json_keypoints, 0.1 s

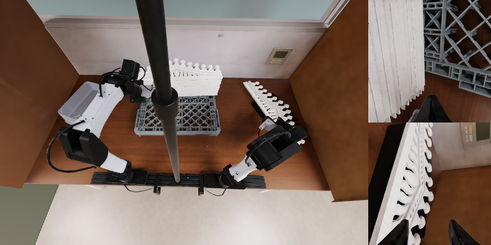R 310 -537 142, 91 -24 -33, 25 -31 92, 36. L 364 184 252, 51 -7 -86, -86 -8 -50, 0. Camera -145 -47 863, 50 2 -86, 5 -100 0
{"right": {"points": [200.5, -507.6, 180.8, 303.2, -528.1, 115.7, 317.0, -545.6, 167.4]}, "left": {"points": [302.9, 192.0, 355.4, 355.4, 182.8, 247.4, 372.6, 184.4, 257.5]}}

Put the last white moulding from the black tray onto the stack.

{"right": {"points": [163.6, -506.2, 159.7, 269.2, -525.4, 99.0, 280.9, -543.2, 151.4]}, "left": {"points": [302.9, 191.9, 355.4, 355.4, 182.8, 247.4, 372.6, 184.5, 257.5]}}
